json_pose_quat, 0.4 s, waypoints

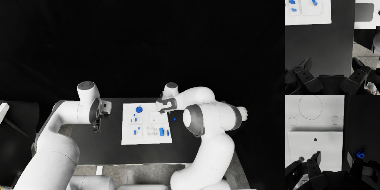R 565 -203 82, 2 -2 -100, 4 -100 2, 56. L 331 247 307, -2 1 -100, -100 1 2, 85. Camera -111 21 1093, 65 -3 -76, -2 -100 2
{"right": {"position": [0.565, -0.203, 0.082], "rotation": [0.011, 1.000, 0.018, 0.011], "gripper": 0.056}, "left": {"position": [0.331, 0.247, 0.307], "rotation": [0.002, 0.703, -0.711, -0.009], "gripper": 0.085}}

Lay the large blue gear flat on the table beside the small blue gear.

{"right": {"position": [0.625, -0.043, 0.082], "rotation": [0.003, 1.000, 0.014, -0.003]}}
